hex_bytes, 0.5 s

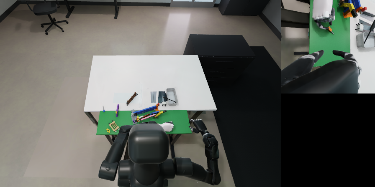R 398 1077 421, -43 83 36, -2 -41 91, 20, tips 2 92 166, 2 133 184, -10 96 122, -27 101 119, -48 106 117. L 282 1222 490, 47 50 72, 84 0 -54, 20, tips -4 104 163, -3 145 171, 7 110 114, 24 113 115, 42 111 114. Camera 1249, 1 83 56, 100 -1 0

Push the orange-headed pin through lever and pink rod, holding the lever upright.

800800800800800800B968008008008008008008008008008008008008008008007C9805892800801800BE2800800800800800800800800800800800800800800800
